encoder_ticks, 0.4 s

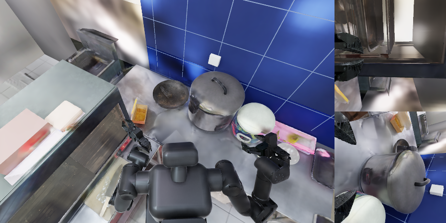R joints 21 -25 -71 -152 4 75 96, 272 -439 409, 76 32 -57, 39 -92 2, 95. L joints 12 20 -13 -134 15 22 66, 457 346 344, 76 65 0, 65 -76 0, 15. Camera -171 39 1419, 55 0 -84, -3 -100 -2
2292,1762,1244,317,2098,2906,3142,95,2180,2273,1895,519,2219,2304,2799,15

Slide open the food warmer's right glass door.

2292,1762,1244,317,2098,2906,3142,95,2175,2283,1895,521,2233,2300,2810,0
